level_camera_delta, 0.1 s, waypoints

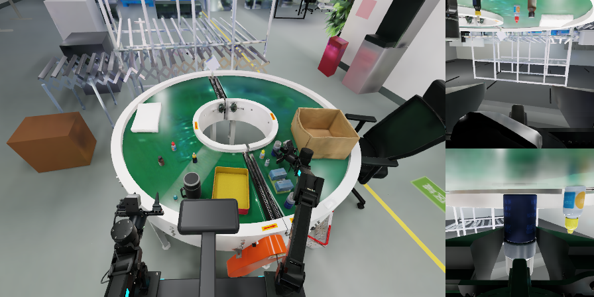R 348 815 790, -58 18 79, -81 -1 -59, 40. L -279 671 387, -2 5 100, -100 2 -2, 82. Camera 870, 2 72 70, 100 -3 0

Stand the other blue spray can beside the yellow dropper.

R500504501500499500485 L500500500499500500501
